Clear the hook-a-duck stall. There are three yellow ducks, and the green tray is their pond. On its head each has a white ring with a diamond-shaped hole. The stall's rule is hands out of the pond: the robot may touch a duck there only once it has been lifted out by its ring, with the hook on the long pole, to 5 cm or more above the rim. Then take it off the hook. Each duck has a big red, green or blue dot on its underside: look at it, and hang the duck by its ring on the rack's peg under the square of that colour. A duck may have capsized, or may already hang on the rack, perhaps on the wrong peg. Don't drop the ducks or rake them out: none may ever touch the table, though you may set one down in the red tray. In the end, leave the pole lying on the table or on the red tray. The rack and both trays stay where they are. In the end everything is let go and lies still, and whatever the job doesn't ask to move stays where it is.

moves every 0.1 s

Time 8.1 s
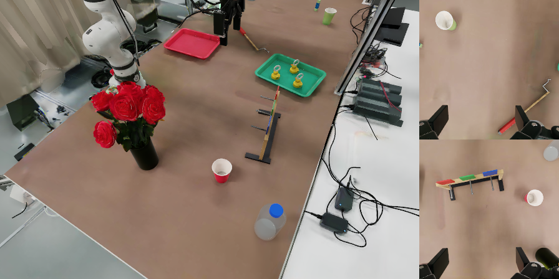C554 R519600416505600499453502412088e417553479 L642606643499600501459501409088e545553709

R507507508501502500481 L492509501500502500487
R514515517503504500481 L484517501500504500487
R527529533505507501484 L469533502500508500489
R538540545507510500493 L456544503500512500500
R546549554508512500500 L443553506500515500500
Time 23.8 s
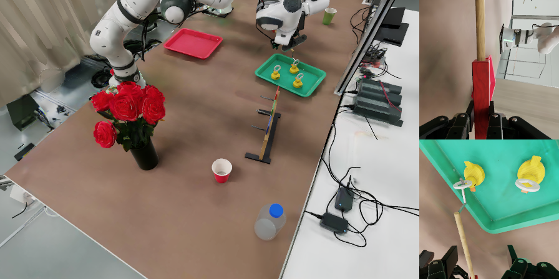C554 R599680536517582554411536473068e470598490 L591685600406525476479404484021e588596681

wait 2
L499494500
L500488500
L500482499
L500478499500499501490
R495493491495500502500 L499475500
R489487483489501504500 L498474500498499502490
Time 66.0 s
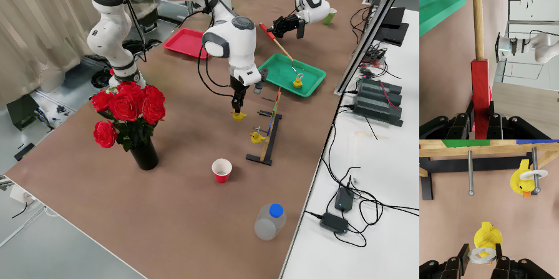C554 R534682421504600497466498406038e437563477 L585686579406523475480403486021e588607675

R545510493503498500490
R539509495
R532507494
R519505495
R509503497
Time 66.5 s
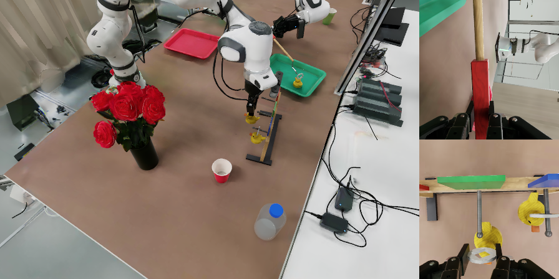C554 R547684419505600497468499405038e446570474 L585686579406523475480403486021e588607675

R502502499
R499501502
R497500503
R497500504
R497501503
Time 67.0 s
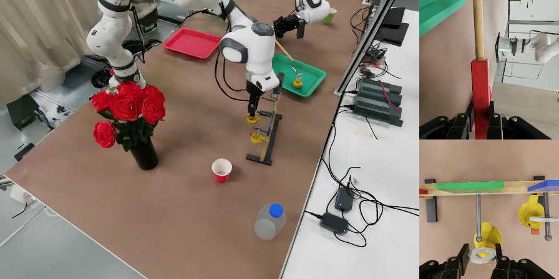C554 R547684418504600498468499405038e447571473 L585686579406523475480403486021e588607675

R498501502
hold
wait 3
R504501500
R508502499
R512503498
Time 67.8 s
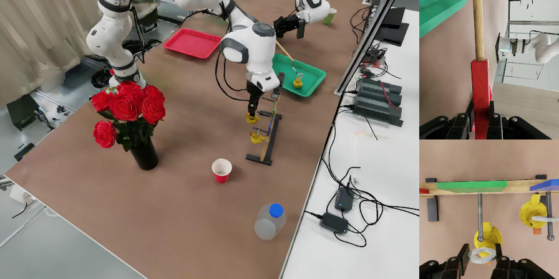C554 R548685419503600499468500405038e448572473 L586686579406523475480403486021e588607675

R514503497
R516504495
R516504494
R517504493
R517503493
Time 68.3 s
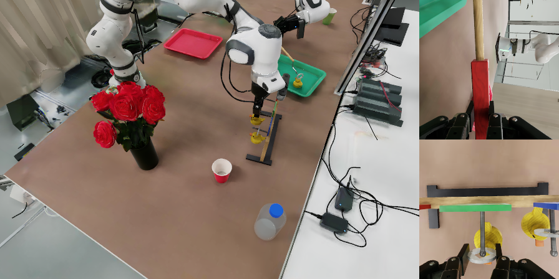C554 R552685418503600499468500405038e451575472 L586686579406523475480403486021e588607675

R513503495
R512503495
R511504496
R510503496
R508506497
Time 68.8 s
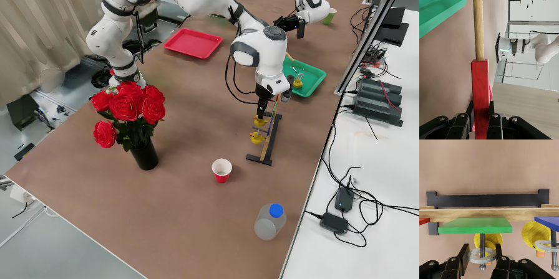C554 R556686417503600499469500405038e454578470 L586686579406523475480403486021e588607675

R506508497
R504508498
R503506499
R503503499
R503501499
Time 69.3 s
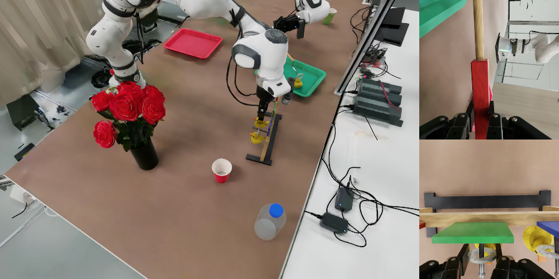C554 R557688416503600499468500405038e455580470 L586686579406523475480403486021e588607675

R503501499
R502501499
R502501499
hold
hold
hold
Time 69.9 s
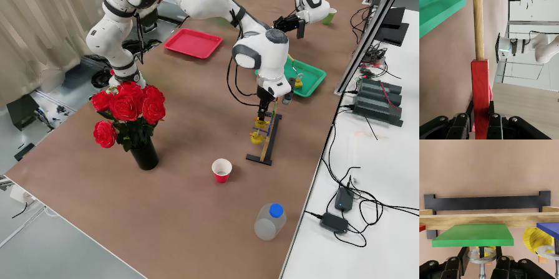C554 R557688416503600499467500405038e455580470 L585686579406523475480403486021e588607675

hold
hold
R500500500500500499530
R500500500500500499530
R500499500500500499530
R500499500500500499522
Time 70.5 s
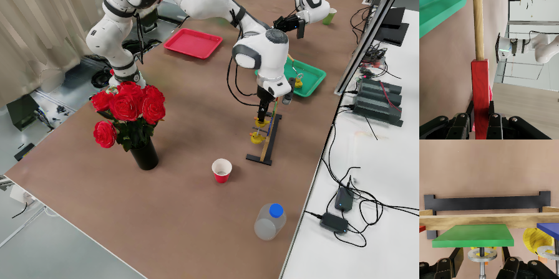C554 R557688416503600499467500405059e455580470 L585686579406523475480403486021e588607675

R499496500500500499514
R499493500500500500505
R497479501
R494467502
R482453506
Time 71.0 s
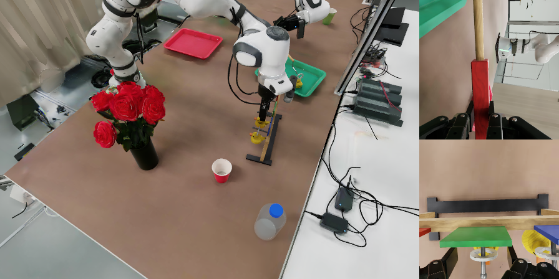C554 R558685416505600499467500406068e454579470 L585686579406523475480403486021e588607675

R470443510
R473449531503505502500
R477460551506511503500
R493482570509515504500
R507500582511518504500
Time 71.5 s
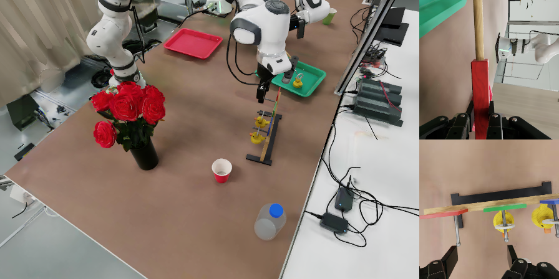C554 R557670429505600504457506410068e449572474 L585686579406523475480403486021e588607675

R517512586512520504500
R522517583513521504500
R526518579513521505500
R529517576513522504500
R533515574512522504500
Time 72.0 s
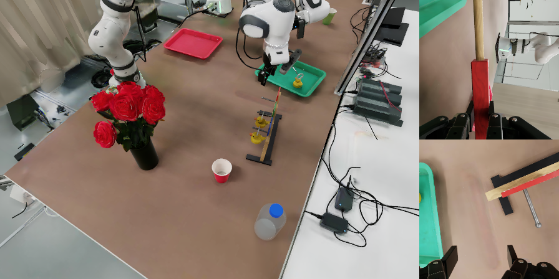C554 R567676461505598520435518427068e453575480 L585686579406523475480403486021e588607675

R535515575512522504500
R537514575512521504500
R538515574512521503500
R537515569511520503500
R536515563510520502500
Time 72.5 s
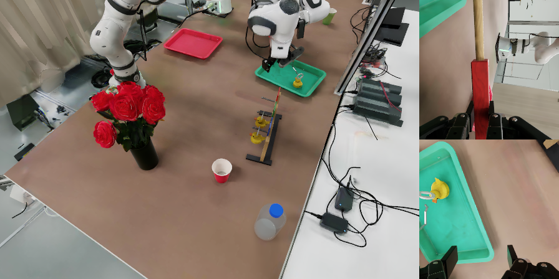C554 R580681491508594534417525450068e460582485 L585686579406523475480403486021e588607675

R532513553508517502500
R529511546507515501500
R523508534506512501500
R518505526504509500500
R512503515503506500500
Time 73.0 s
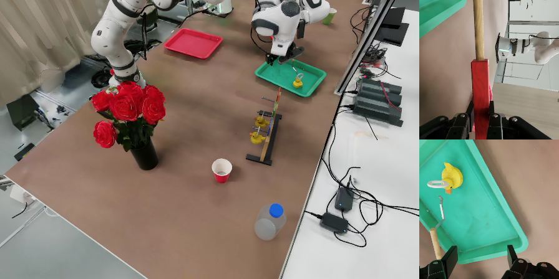C554 R588685507512591540410527466068e465588489 L585686579406523475480403486021e588607675

R508501507501504500500
R505500503
R503500501
R502500501
hold
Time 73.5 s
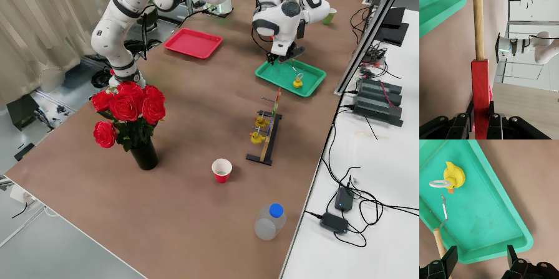C554 R589685508513591540409527468068e466589489 L585686579406523475480403486021e588607675

hold
hold
hold
hold
hold
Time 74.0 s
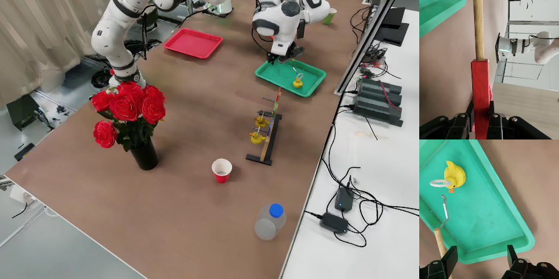C554 R589685508513591540409527469068e466589490 L585686579406523475480403486021e588607675

hold
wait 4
L502501496
L503501492
L504500488
L505500485
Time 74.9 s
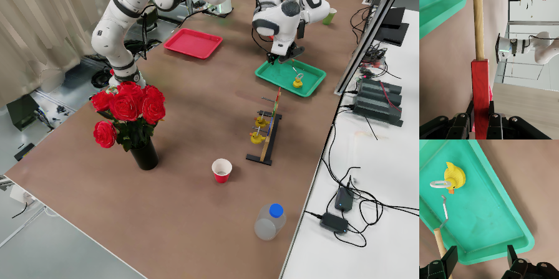C554 R589685508513591540409527469068e466589490 L585686578406523475480403487021e588607674

L507500483
L507501483
L507500486
L507499488
L507498488
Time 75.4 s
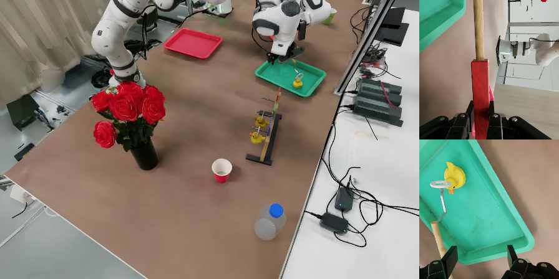C554 R589685508513591540409527469068e466589490 L586686574406524474479403488021e588610672

L506497490
L506497490
L506498490
L506498492502501502490
L505497495502501502490
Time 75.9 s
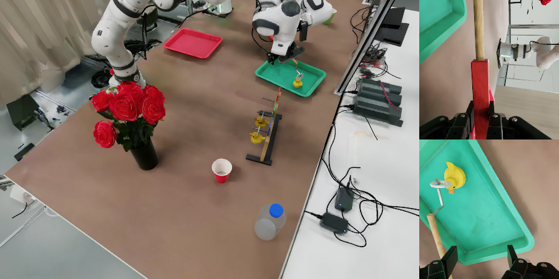C554 R589685508513591540409527469068e466589490 L587686570407525473478403488021e588614671

L504497498502501503490
L503496500502501503490
L503496501502501503490
L502495501502501503490
L503496500
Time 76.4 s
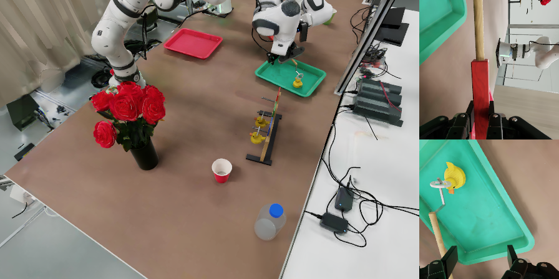C554 R589685508513591540409527469068e466589490 L588686570406523474479403487021e588616671

L503497500
L502498500
hold
hold
hold
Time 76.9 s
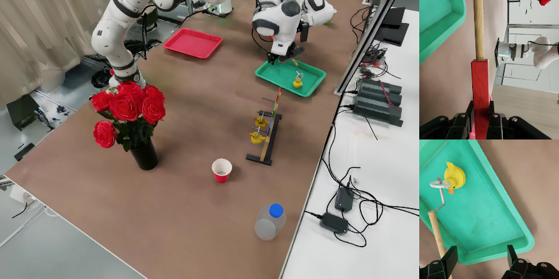C554 R589685508513591540409527469068e466589490 L588686569406523475480403487021e588617671

hold
L501494500
L501488500
L501483500
L501479500501500499490
R498488500499500501500 L500477501
R497476500497500501500 L500474502
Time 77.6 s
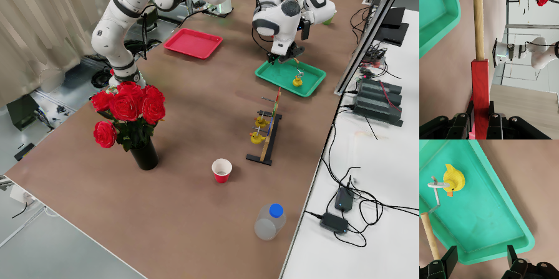C554 R590684508513591540409527469068e465589490 L589681568406523475480403486021e588616671

R494454501494500503500 L499469503499500498490
R490435500490500504500 L498465505
R486420498487501505500 L497458507497500498490
R485412497486501505500 L495452509497500498490
R484412495485502506500 L488452513496500498490
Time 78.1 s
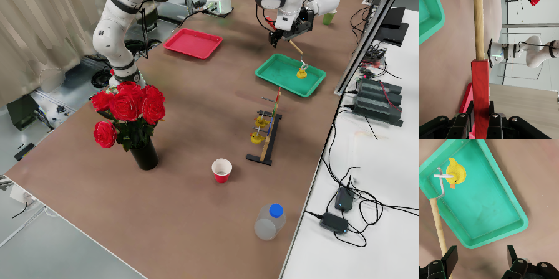C554 R588659510510594532408521466068e461583493 L590668568406524475478403490021e587609672

R485416493485502506500 L481453516495500498490
R488426491485502505500 L464469521495500498490
R491435491486502504500 L450484526494500497490
R493460491486502504500 L440502528493499496490
R496482491486503504500 L435512530493498496490
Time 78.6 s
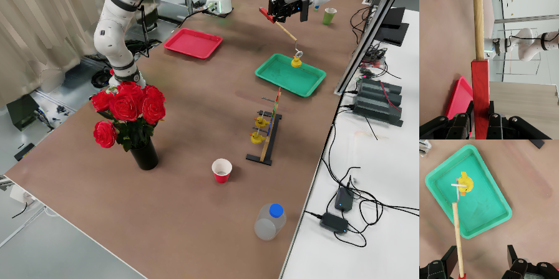C554 R582632511505598519407512464068e460581496 L578658572405522476478402496021e583593677

R500510491487503504500 L435516532494497495490
R502530492489502503500 L438517533494497495490
R502539491490502503500 L445515532494497494490
R501541491491502502500 L451514531494497494490
R501540490492502501500 L459512528495497494490
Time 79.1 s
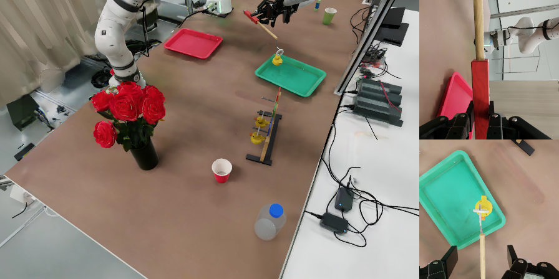C554 R581640511501599510407504464068e462584499 L559662577405521476478402501021e576581681

R499539491492502500500 L464511525495497494490
R498538491492502500500 L471510522496497494490
R497538492492501500500 L475510519496497494490
R496534493493501500500 L484508516497497494490
R496529493493501500500 L491506513497497494490
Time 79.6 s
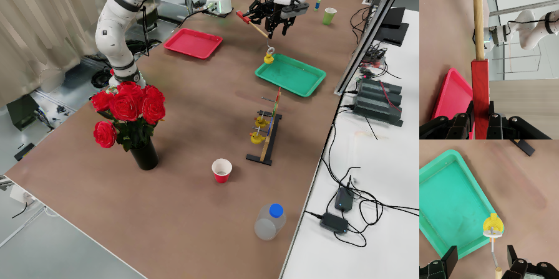C554 R581654510499600505406501465068e462584501 L548664582406521475477403504021e571575683

R497519492494501499500 L496505511498497494490
R499510492495501499500 L498504510498497495490
R499504492496501499500 L498504509498497495490
R500501492496501498500 L498505509498497495490
R500501493497501498500 L497504509498498496490
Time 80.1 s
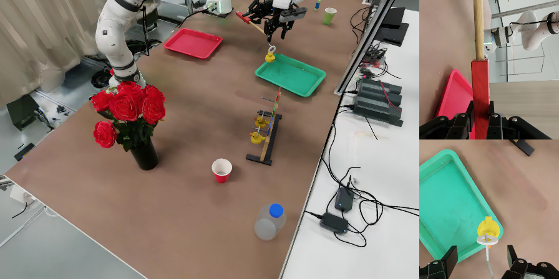C554 R581658510499600503406500466068e461584501 L548665582407524472474404505021e570573684

R500501493497500498500 L496503509
R498500495 L495503507
R497499497 L496503504
R497498499 L498502501
R497498500
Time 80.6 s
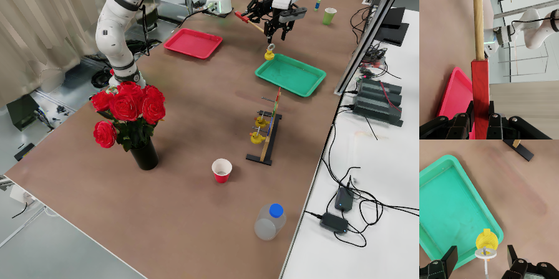C554 R581659508500600500406500465068e461583502 L547665585408526472472404506021e568571686

R498499500 L501500498
R500500501 L501500498
L501500498
L501500498
L501500498
L501500498
L501500498
L501500498
L501500498
L501500498
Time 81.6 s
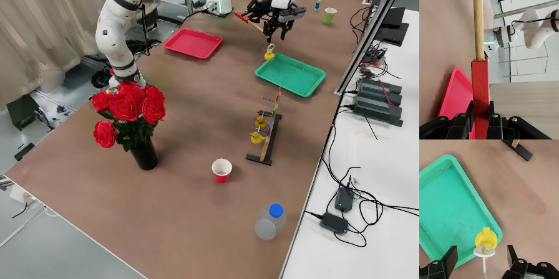C554 R580658508500600500406500465068e460582502 L547665585408526471472404506021e568571686

L501500498
hold
hold
hold
hold
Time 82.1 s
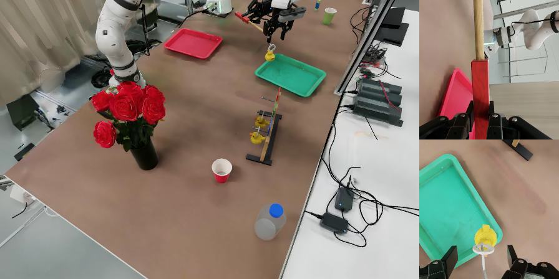C554 R580659509500600500406500465068e460582502 L547666584408525471472404506021e568571686

hold
hold
hold
hold
hold
hold
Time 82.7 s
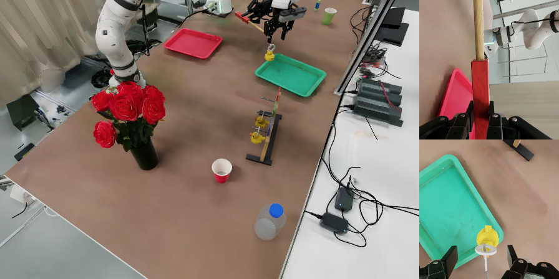C554 R581659508500600500406500465068e460582502 L547665584407525471472404506021e568571686

hold
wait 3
R495508506500505501500
R492516511500509501500
R492516511500508501500
R492520510499506500500
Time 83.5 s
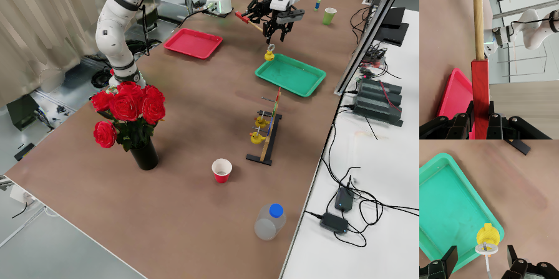C554 R580662511499600500404500472068e461583502 L547665584407525472472404506021e568571686

R493521508500505500500
R493516505500504500500
R494516502
R495514501
R495514502
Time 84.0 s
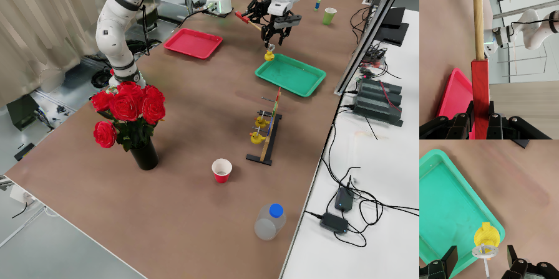C554 R579667512499600500403499475068e461584503 L547665584407525472473404506021e568571686

R495511502
R495511502
R496510502
R496511502
R496512502
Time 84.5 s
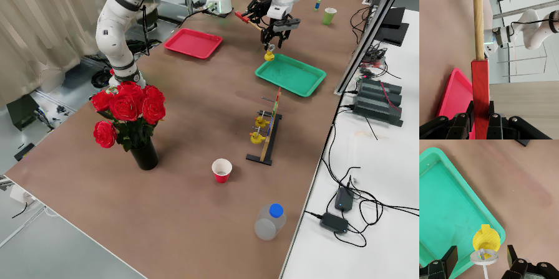C554 R579671512499600500403499475068e461584503 L547665584407525472472404506021e568571686

R496509502
R495506502
R495503502
R495502503500500499460
R495501503500500499460
